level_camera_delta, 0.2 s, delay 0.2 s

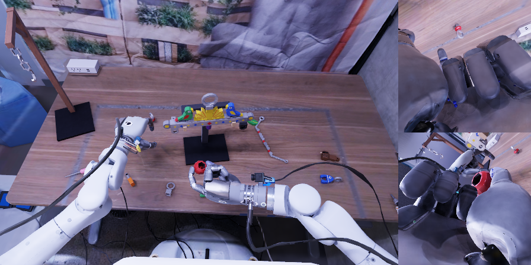R 7 673 357, -44 7 90, 89 13 43, 36, tips -51 -142 240, -49 -189 241, -19 -135 143, 4 -133 146, 21 -137 140. L -169 757 520, 3 96 28, -25 -26 93, 44, tips -84 139 217, -84 194 218, -35 141 113, -14 141 110, 7 145 107. Camera 881, 0 81 58, 100 0 0

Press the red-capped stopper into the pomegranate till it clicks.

R500500500500500500464t500500500i500500500m500500500r500500500 L484514553502491494503r500500500l500500500
